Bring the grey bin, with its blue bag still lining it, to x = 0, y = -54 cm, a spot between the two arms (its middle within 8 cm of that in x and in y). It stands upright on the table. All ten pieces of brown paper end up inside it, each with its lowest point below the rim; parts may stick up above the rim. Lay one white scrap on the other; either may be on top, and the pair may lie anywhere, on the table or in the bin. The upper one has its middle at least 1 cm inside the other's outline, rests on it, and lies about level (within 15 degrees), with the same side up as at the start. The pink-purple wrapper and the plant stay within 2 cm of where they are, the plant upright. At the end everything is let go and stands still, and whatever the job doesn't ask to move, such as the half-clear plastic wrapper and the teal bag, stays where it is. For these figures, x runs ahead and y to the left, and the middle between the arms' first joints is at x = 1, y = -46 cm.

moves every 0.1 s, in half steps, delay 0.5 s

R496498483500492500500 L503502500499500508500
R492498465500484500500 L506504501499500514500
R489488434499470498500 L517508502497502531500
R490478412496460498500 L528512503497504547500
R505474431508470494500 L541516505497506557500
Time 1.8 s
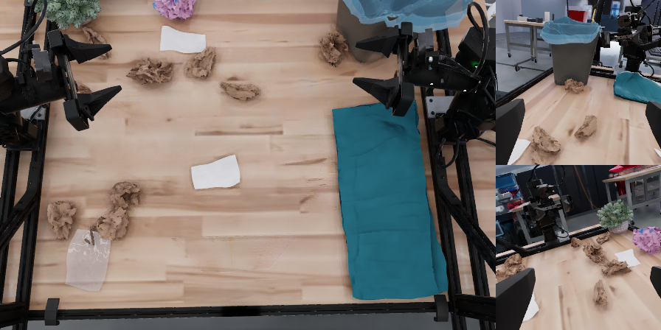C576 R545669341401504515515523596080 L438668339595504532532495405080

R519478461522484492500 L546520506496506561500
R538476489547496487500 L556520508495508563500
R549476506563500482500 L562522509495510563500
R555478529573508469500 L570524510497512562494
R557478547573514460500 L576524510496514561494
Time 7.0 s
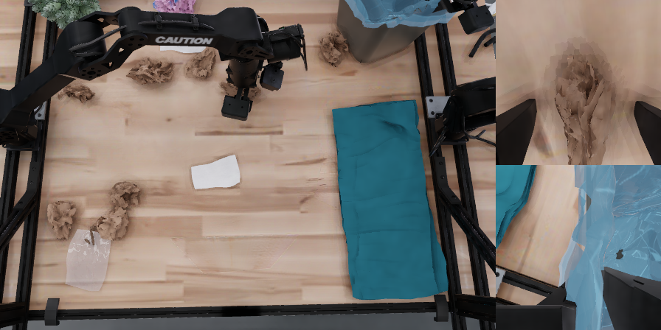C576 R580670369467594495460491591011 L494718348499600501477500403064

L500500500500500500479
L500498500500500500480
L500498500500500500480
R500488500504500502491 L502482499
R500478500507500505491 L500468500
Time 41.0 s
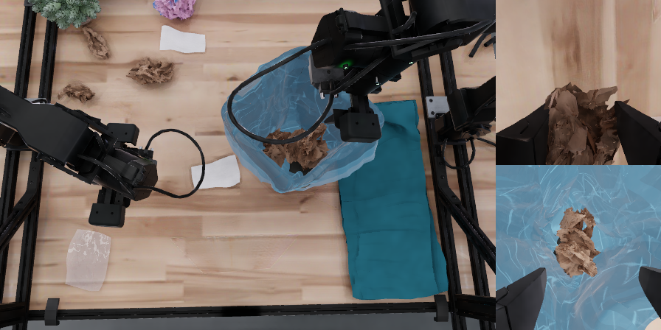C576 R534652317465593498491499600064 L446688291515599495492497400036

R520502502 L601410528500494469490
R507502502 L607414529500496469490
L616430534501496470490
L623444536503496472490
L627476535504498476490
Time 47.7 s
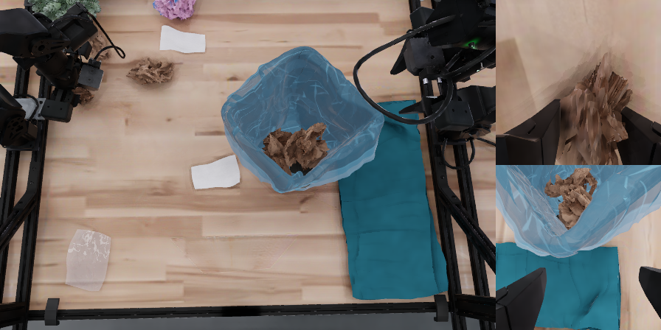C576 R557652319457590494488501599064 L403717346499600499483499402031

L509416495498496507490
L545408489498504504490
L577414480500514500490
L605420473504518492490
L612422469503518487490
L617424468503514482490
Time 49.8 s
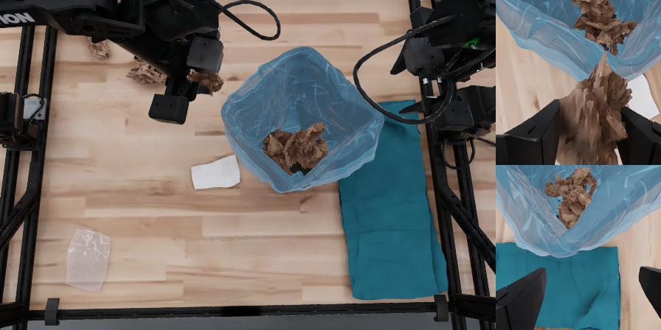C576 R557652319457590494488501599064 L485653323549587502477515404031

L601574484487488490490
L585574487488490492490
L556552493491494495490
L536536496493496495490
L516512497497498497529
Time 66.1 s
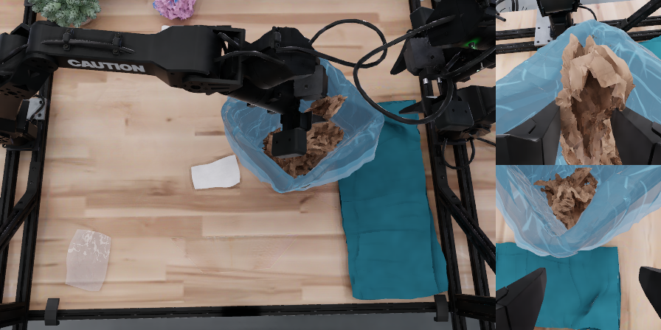C576 R557652319457590494488501599064 L531661313575566500497503400030

L500498497
hold
hold
hold
hold
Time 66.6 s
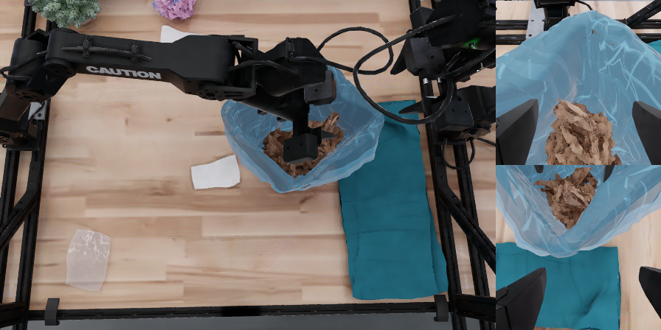C576 R557652319457590494488501599064 L532662313575566499498500400062

hold
hold
hold
hold
hold
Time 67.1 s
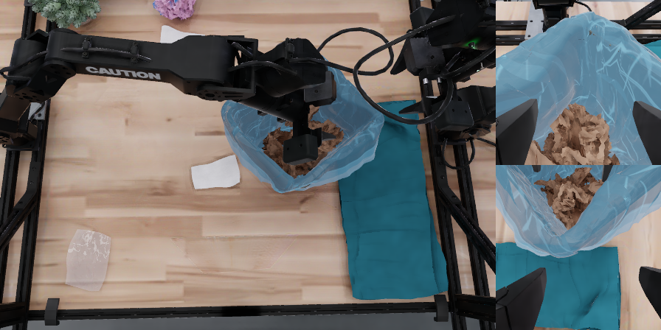C576 R557652319457590494488501599064 L532662312575566498498500400062

hold
L487490497501506502500
L475478495504510502500
L444460479511526504500
L418444467518540506500
L403448458531554506500
L401460455542562504500
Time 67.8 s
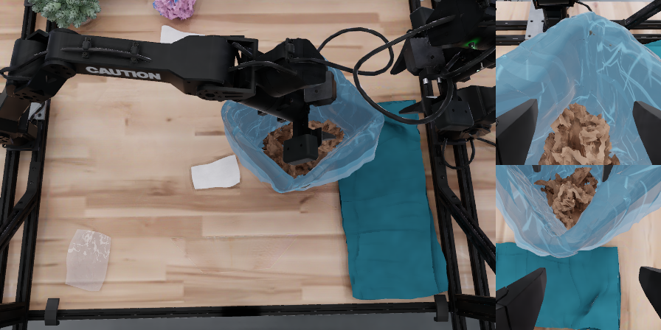C576 R557652319457590494488501599064 L532662312575566498498500400062

L412486456549566503500
L423500463554564502500
L433514470554564499500
L439518473554564499500
L447526476554564499506
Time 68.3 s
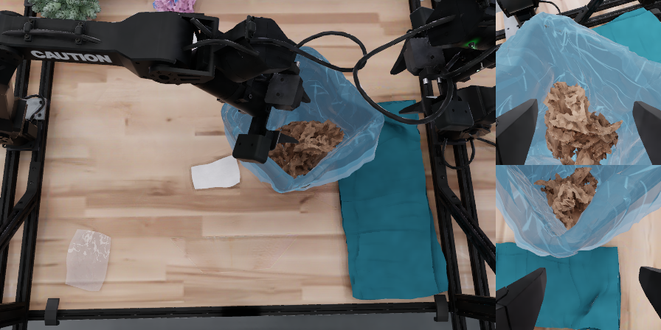C576 R557652319457590494488501599064 L513650305569571485462519410062

L449530480554564499506
L452534483554566499507
L453536484552566501500
L457542489551568505506
L458548490549568506500
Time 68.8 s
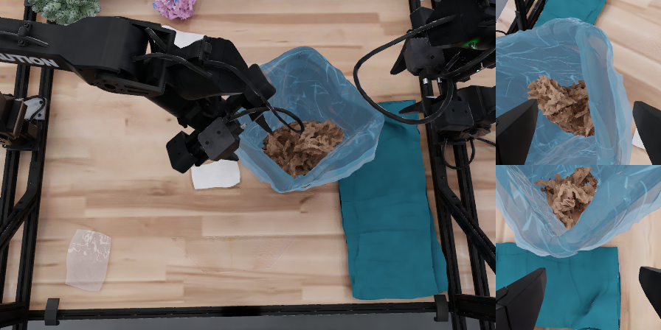C576 R557652319457590494488501599064 L497652297560578481424547454063

L459560498549568512506
L460572502548568515500
L464584509546566521500
L466594512544566528500
L469588515537562529500
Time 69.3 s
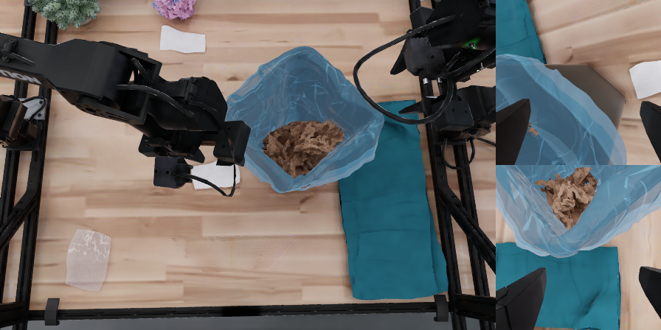C576 R557652319457590494488501599064 L484662294547587485420549534074

L472580516530556527500
L479556509519538520500
L487536506513524513500
L494516502505510506500
L497506500
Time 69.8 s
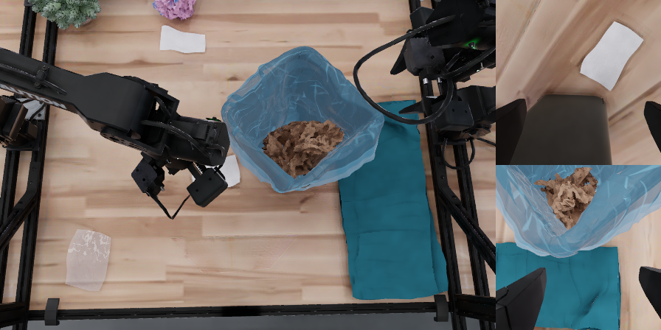C576 R557652319457590494488501599064 L474682297524597498450514586078

hold
hold
hold
hold
hold
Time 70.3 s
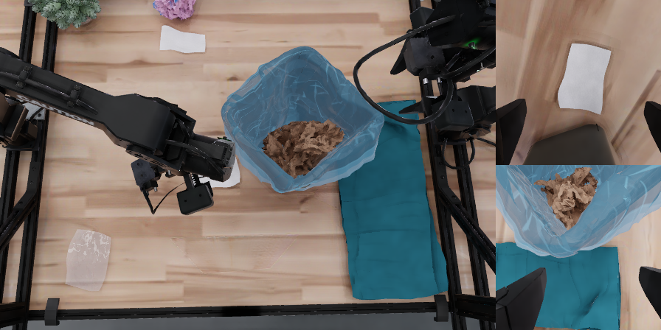C576 R557652319457590494488501599064 L471690299514599504468501595078

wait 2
L509516505502500499500
L519530508503498497500
L534570513
L544598518502496499500
L534606516
L522594508498498501500
L513564503
L506540501
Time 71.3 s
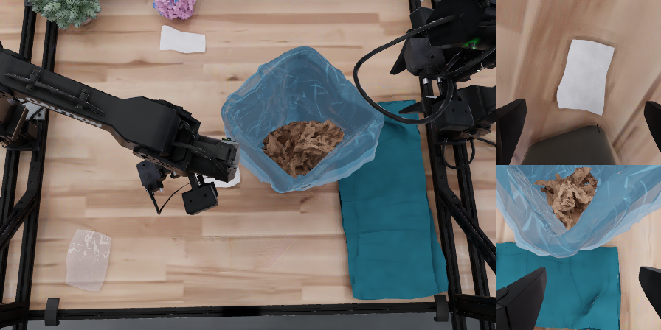C576 R557652319457590494488501599064 L475697300515599505466501594078

L503516500
L501506502
hold
hold
hold
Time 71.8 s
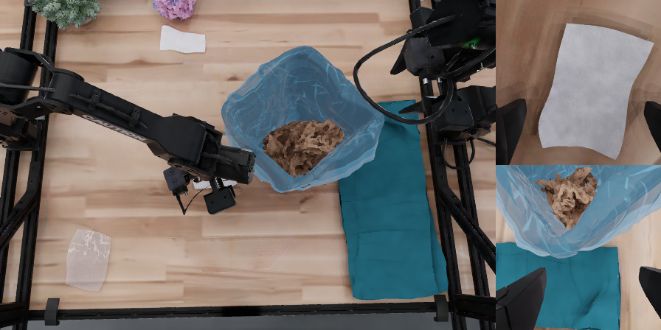C576 R557652319457590494488501599064 L480717302514599505465501594078

hold
L502502499
L500506500
L502510499
L500510500
L500500500
L500500500
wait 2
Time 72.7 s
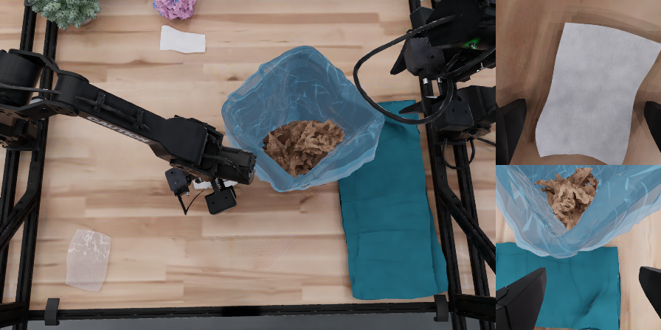C576 R557652319457590494488501599064 L480718302515599505465501594078

L497502500500500500460
L497500500500500500460
L499500498500500500460
L500500500500500500460
L500502500500500500460
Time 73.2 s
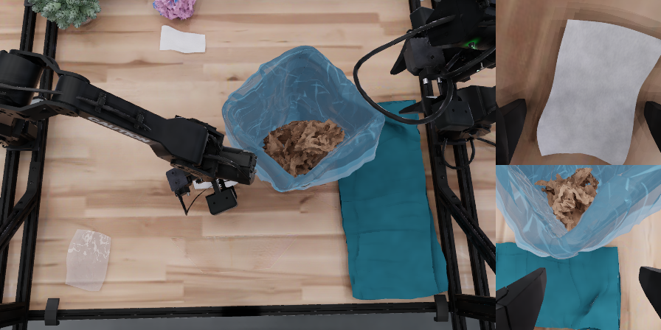C576 R557652319457590494488501599064 L480718302515599505465501594078

L500500500500500500460
hold
hold
hold
L497484500
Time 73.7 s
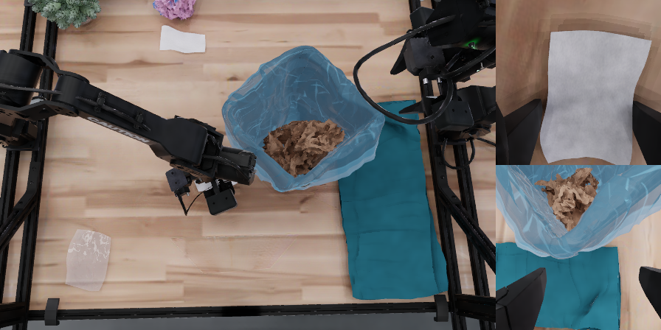C576 R557652319457590494488501599064 L480718302515599504465501594057

L494466499
L493462504502490496490
L489466509504480492490
L471484547505462496490
L455496581504450502490
L450504612499432506490
L450502619497420505490
L463500616495412504490
